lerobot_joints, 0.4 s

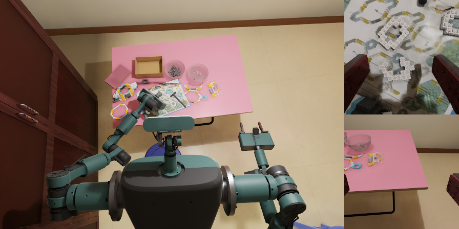R joints 101 -92 77 125 -32 -25 -156, 319 -426 209, 93 -2 -36, -1 -100 2, 86. L joints -161 -115 124 -60 5 70 2, 552 61 49, 30 -26 -92, -68 -73 -2, 56. Camera -6 -9 1357, 33 -1 -94, -5 -100 -1
{"right_j1.pos": 101.4, "right_j2.pos": -91.7, "right_j3.pos": 77.3, "right_j4.pos": 125.1, "right_j5.pos": -31.9, "right_j6.pos": -25.0, "right_j7.pos": -155.8, "right_grip.pos": 100, "left_j1.pos": -160.9, "left_j2.pos": -115.0, "left_j3.pos": 123.7, "left_j4.pos": -59.6, "left_j5.pos": 4.5, "left_j6.pos": 70.3, "left_j7.pos": 2.3, "left_grip.pos": 65}

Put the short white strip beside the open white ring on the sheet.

{"right_j1.pos": 101.6, "right_j2.pos": -91.8, "right_j3.pos": 77.0, "right_j4.pos": 125.4, "right_j5.pos": -32.0, "right_j6.pos": -25.4, "right_j7.pos": -155.8, "right_grip.pos": 100, "left_j1.pos": -157.9, "left_j2.pos": -122.5, "left_j3.pos": 132.8, "left_j4.pos": -51.3, "left_j5.pos": -0.8, "left_j6.pos": 66.2, "left_j7.pos": 19.1, "left_grip.pos": 64}
